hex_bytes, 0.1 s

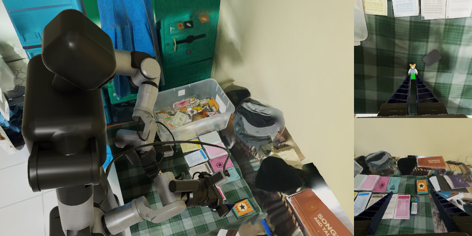R 185 1005 462, 75 56 34, 41 1 -91, 103. L -93 1100 591, 22 97 9, 37 0 -93, 15. Camera 1123, 0 78 63, 100 0 0

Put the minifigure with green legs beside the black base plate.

8008008008008008000007FC7FD809800800800E91
